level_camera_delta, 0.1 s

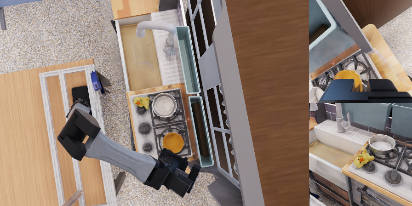R 55 898 -143, 40 91 10, -34 25 -91, 3. Camera 962, 0 100 5, 100 0 0

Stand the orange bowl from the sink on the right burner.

R500509499500500500497
